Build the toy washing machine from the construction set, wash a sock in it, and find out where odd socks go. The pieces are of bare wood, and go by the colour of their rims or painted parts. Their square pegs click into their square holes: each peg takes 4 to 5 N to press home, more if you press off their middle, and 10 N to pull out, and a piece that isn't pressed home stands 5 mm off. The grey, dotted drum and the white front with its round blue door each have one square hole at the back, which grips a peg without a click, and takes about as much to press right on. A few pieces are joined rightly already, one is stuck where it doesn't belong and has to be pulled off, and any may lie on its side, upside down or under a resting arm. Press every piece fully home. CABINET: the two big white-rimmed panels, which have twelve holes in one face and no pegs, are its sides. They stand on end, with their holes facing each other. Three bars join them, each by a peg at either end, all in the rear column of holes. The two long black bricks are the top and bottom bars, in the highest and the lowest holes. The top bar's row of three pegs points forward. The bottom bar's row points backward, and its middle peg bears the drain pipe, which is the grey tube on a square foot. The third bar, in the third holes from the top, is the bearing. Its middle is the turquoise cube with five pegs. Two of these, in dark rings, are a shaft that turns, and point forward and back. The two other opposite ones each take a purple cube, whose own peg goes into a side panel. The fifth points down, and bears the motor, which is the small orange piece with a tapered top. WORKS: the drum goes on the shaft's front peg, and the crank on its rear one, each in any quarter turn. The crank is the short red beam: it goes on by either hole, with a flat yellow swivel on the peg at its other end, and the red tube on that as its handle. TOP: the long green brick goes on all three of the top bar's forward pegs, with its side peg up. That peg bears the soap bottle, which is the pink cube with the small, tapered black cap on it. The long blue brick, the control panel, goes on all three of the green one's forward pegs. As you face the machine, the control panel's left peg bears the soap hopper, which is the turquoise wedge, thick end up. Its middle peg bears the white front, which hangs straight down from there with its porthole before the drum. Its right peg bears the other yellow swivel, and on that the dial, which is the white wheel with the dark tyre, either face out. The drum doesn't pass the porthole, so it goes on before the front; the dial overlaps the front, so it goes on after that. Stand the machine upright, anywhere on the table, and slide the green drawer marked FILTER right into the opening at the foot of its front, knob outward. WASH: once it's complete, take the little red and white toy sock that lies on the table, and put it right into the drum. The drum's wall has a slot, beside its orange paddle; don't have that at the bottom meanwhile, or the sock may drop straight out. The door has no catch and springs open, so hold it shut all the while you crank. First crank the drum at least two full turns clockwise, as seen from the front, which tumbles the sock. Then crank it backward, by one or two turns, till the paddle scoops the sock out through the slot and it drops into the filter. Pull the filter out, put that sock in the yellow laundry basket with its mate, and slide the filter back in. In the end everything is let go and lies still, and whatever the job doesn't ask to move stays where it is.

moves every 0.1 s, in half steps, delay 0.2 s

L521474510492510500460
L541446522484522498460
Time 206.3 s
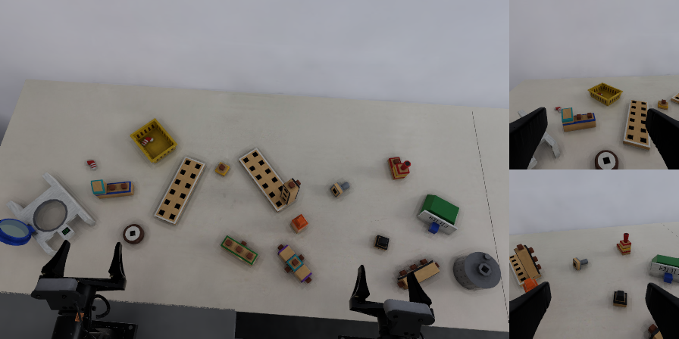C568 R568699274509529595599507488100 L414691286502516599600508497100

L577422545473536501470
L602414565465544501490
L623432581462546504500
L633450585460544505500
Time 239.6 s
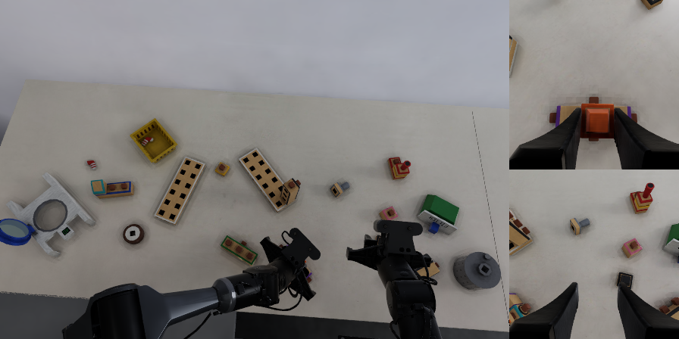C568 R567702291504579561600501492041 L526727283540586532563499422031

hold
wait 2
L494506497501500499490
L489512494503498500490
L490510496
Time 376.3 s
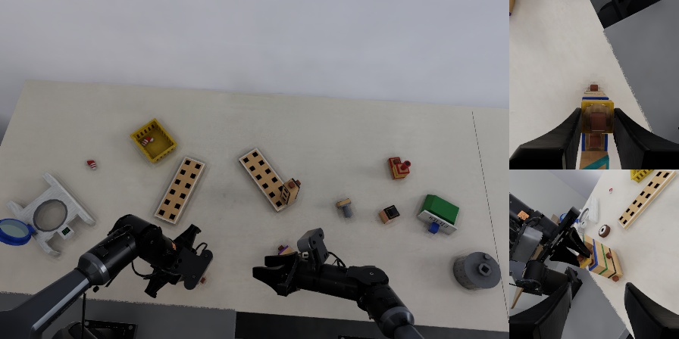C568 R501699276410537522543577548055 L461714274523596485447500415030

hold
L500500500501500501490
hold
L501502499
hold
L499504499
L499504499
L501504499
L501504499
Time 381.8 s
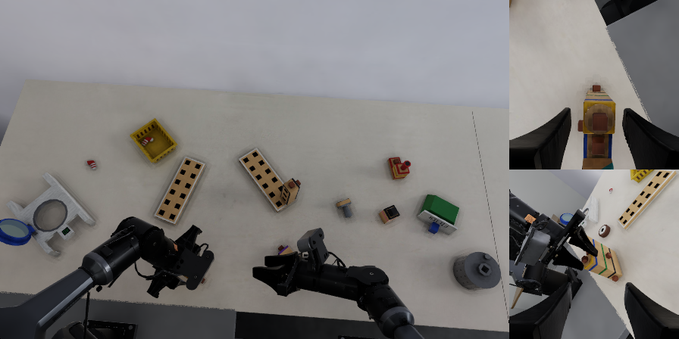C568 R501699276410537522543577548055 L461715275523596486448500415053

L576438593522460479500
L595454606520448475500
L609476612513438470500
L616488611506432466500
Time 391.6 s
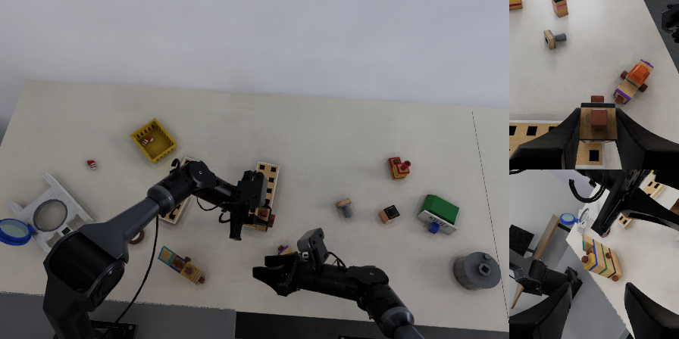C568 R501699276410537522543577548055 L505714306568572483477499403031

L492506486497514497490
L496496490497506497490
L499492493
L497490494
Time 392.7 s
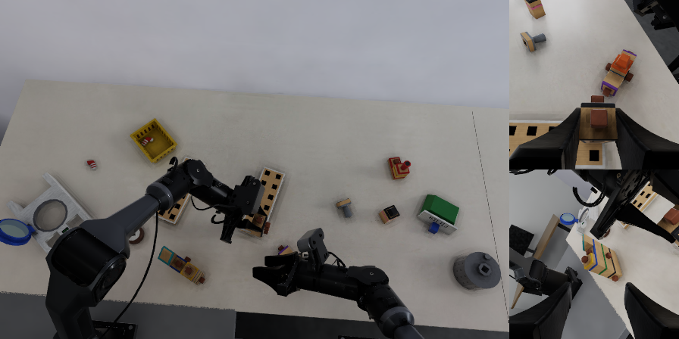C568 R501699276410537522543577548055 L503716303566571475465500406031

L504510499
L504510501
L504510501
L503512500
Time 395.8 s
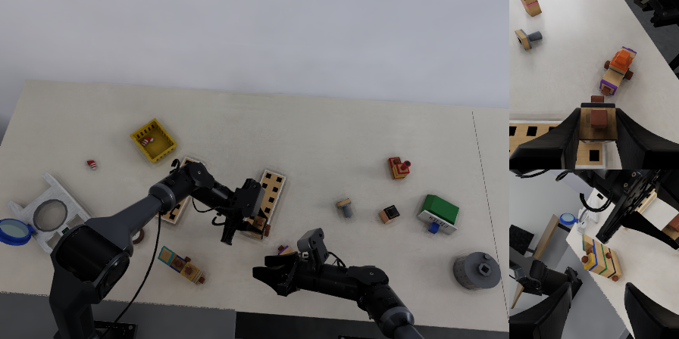C568 R501699276410537522543576548055 L503719302566570474464500407031

R576540613537530484500 L496504501
R596554613540534475500 L496504501
R610562611540536469500 L497504503
R624568599537536461500 L497504503
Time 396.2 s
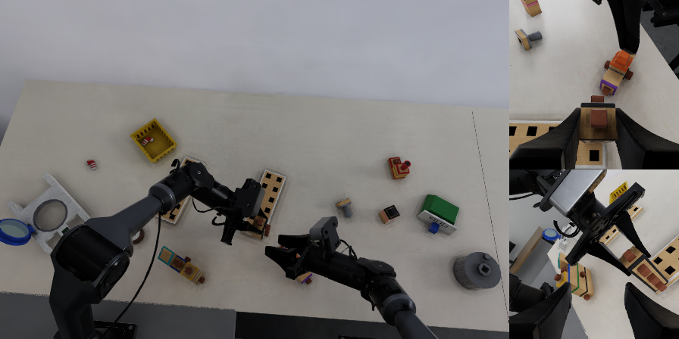C568 R510704291416537539554565554055 L503719302566570474464500407031

R632572590533536457500 L496504501
R638576570526534452500 L496504501
R642582557521532449500 L496504501
R642582537512528449500 L496504501
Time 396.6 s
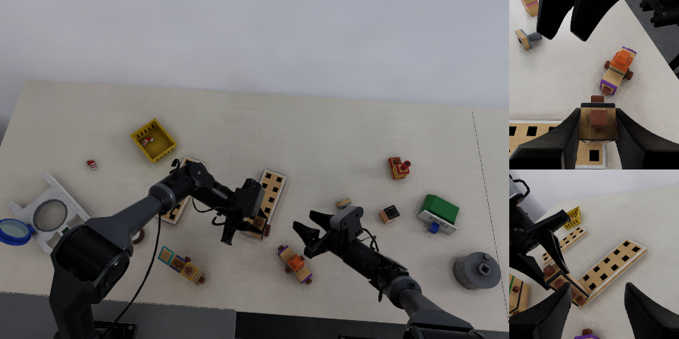C568 R530714307434541563575540553055 L503719302566570474464500407031

R638582525506526449500 L497504503
R620572509502522456500 L497504500
R603564500501518460500 L497504500
R565542495498512475500 L497504500
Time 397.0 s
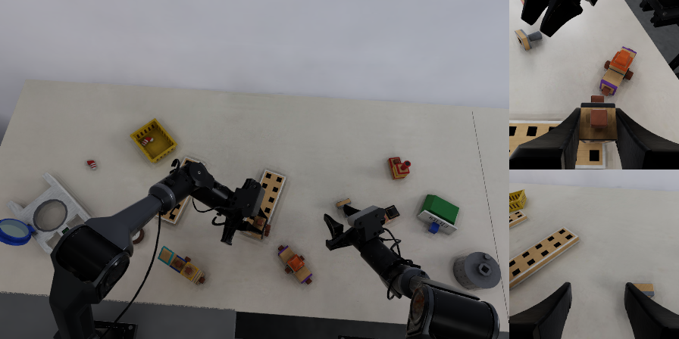C568 R552726314457551575590513542055 L503719302566570474464500407031

R531524495497506486500 L499504499
R510512496 L499504499
R503510494 L499504499
R501510496 L497504500
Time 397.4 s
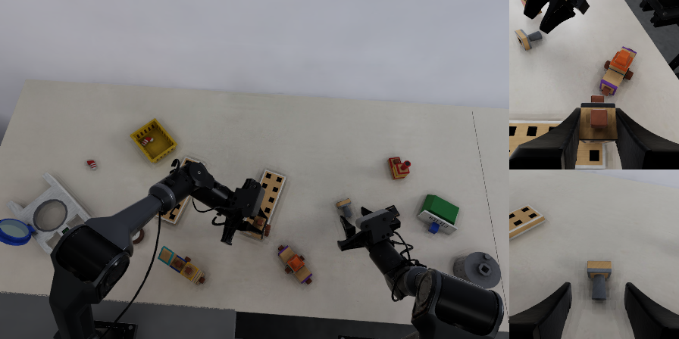C568 R562732314469555578593500537055 L503719302566570474464500407031

R500508494 L499504499
R500508494 L499504499
R500508494 L499504499
R500508494 L497504500
R500508494 L497504500
R500508494 L499504499
R501508496 L499504499
R500506497 L499504499
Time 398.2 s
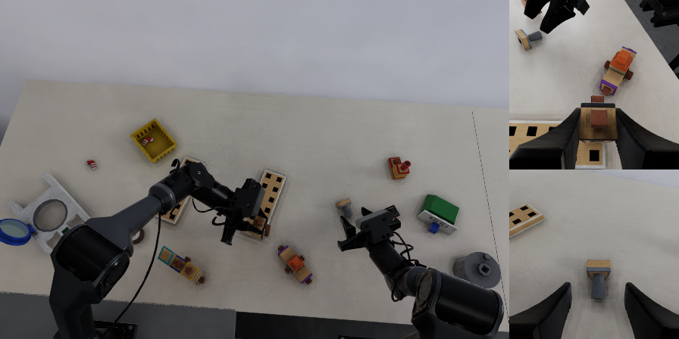C568 R563732314469555577593500537055 L503719302566570474464500407031

L499504499
L499504499
hold
R493508515500498500500
R487516530
R487514538503498500500
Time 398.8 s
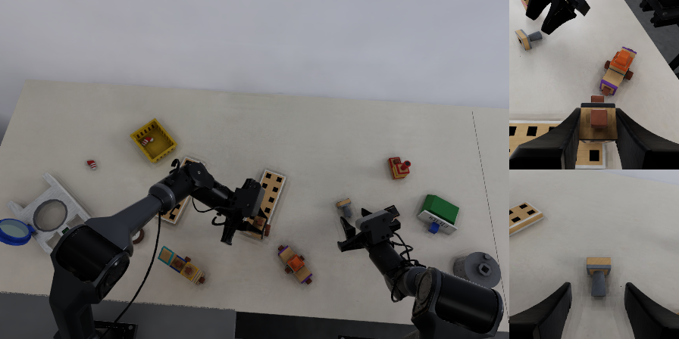C568 R563733314470556577593500536055 L503719302566570474464500407031

R487510541
R490506535506498500500
R491502531506498500500
R491498528506498500500
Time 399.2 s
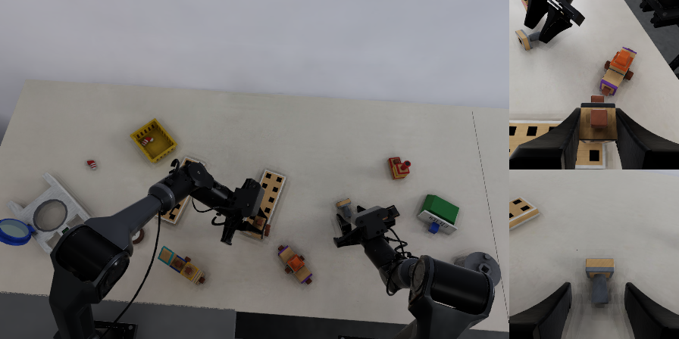C568 R561737317470558576593501536055 L503719302567570474465500406031

R491496528507498502500
R493498527507498502500
R491498525506498500500
R493496524507498499500
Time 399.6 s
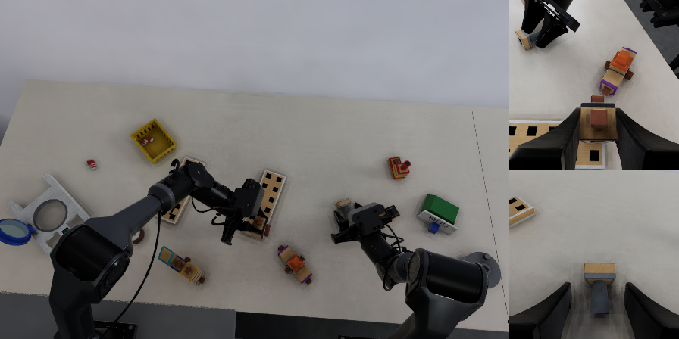C568 R560739320469558576593502537055 L503719302567570474465500406031

R493494524507500499500
R494492520506500500500
R494490517506498500500
R496488515507498502500
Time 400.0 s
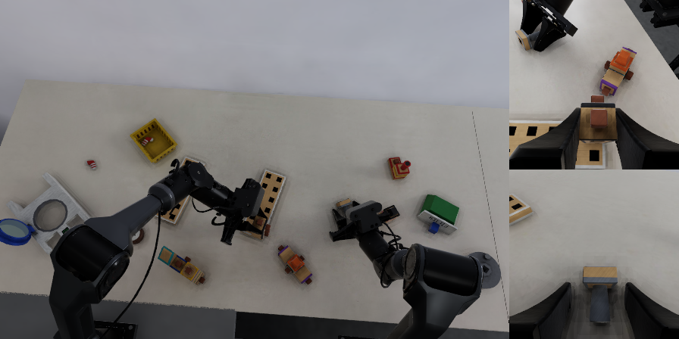C568 R560741321470558576593501536055 L503719302567570474465500406031

R497490514506498500500
R496490513506498500500
R496488513506498500500
R496488513506498500500
R496488513506498500500
R496488513506498500500
R496488513506498500500
R497490511
R498492507
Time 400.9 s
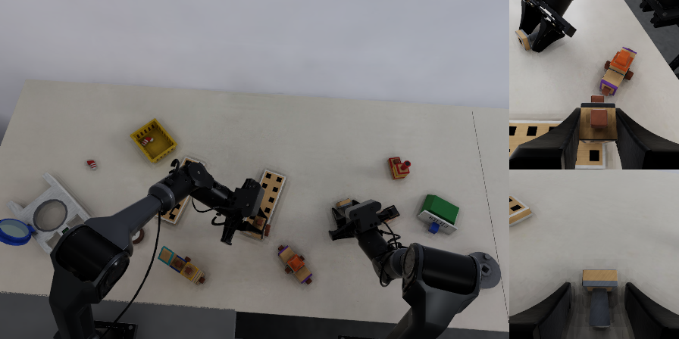C568 R559741322470557576593501537055 L503719302567570474465500406031

R499494504
R499496504
R500496503
R500496503
R499496501
R497496503
R499496501
R499496501
hold
R500496503
R500496503
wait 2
R499496501501500501460
R499498501501500501460
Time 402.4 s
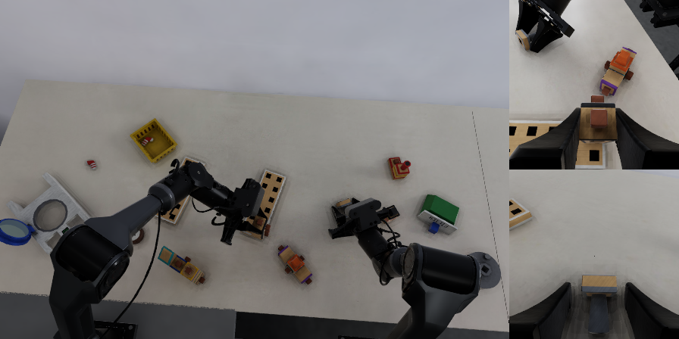C568 R559740323469556577593500537055 L503719302567570474465500406031

R499498501501500501460
R500498500500500500470
R500500500500500500470
R500500500500500500470
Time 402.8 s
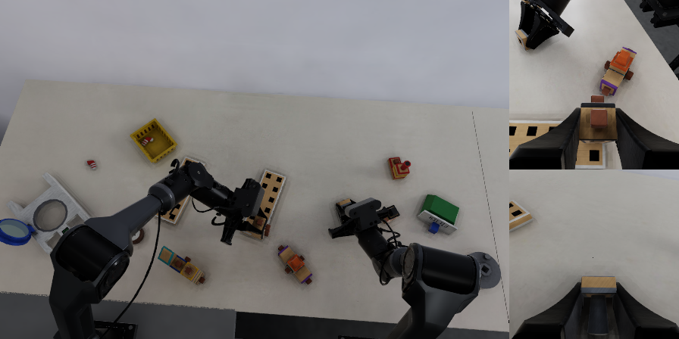C568 R559739323469556577593500537031 L503719302567570474465500406031

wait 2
R482470495499492501490
R465442492497486503490
R414442475493462501490
R371460456490442501490
R348478430486426494490
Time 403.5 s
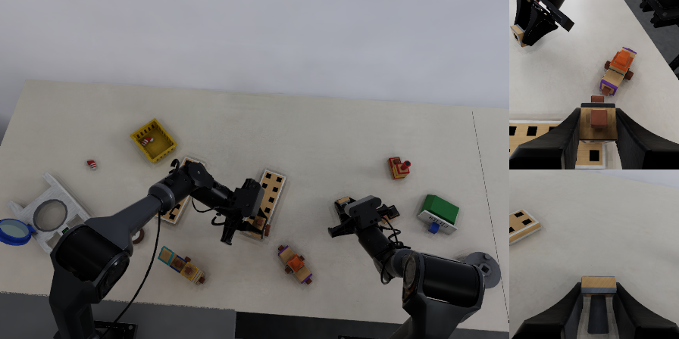C568 R556734323465555576591501541031 L503719302567570474465500406031

R347486411485422490490
R369492399485422481490
R384496392486422474490
R405500414491438473490
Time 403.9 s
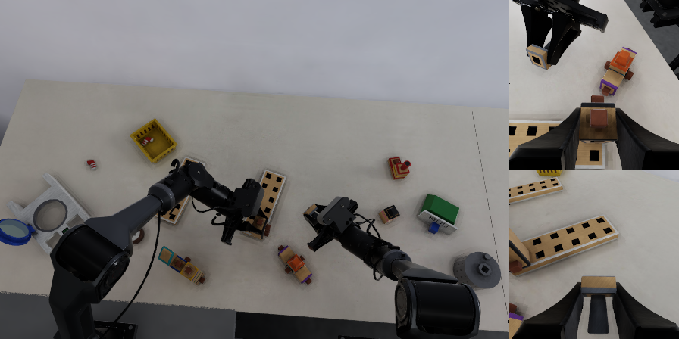C568 R531729313440560553568504573031 L503719302567570474465500406031

R417500438495452474490
R454502470497476483490
R483500491500492492490
hold
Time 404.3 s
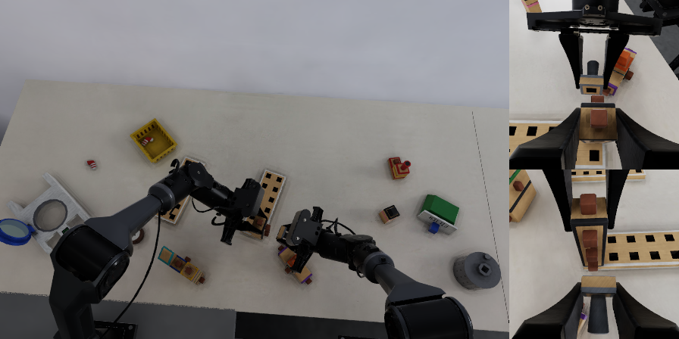C568 R514728299433569526537502593031 L503719302567570474465500406031

R506500506
R506500506
R506500506
R506500506
R506500506
R506498506
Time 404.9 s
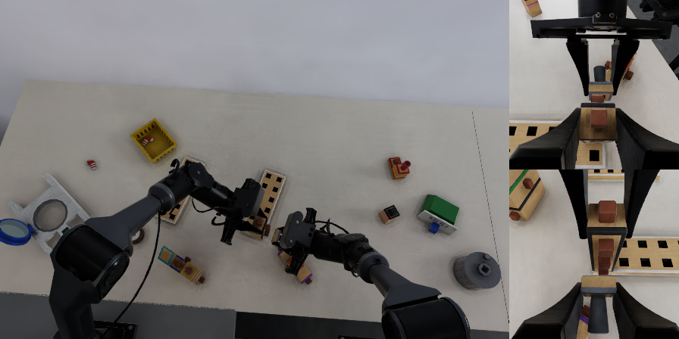C568 R512728297433571523534501594031 L503719302567570474465500406031

R504498504
R503498503
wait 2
R497498506
R493496510
R494498508
R491500506
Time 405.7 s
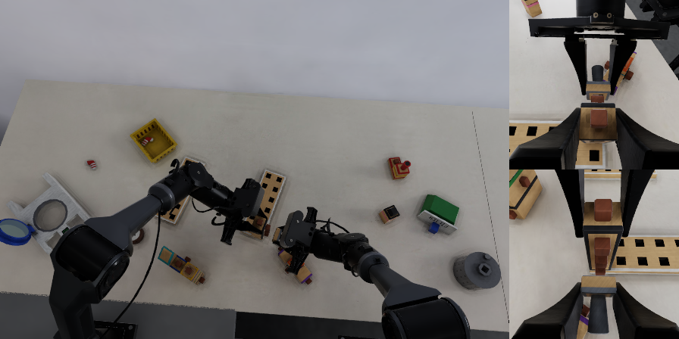C568 R513728298434571525535500594031 L503719302567570474465500406031

R491502503
R491502503
R494504503
R496506501
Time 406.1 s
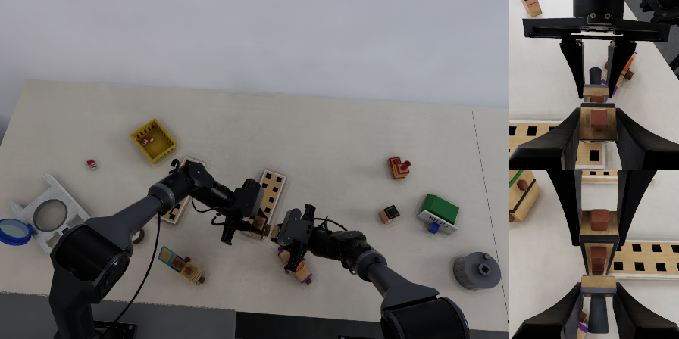C568 R511727300434571525535499594031 L503719302567570474465500406031

R499506501
R499506501
R500506500
R500506500
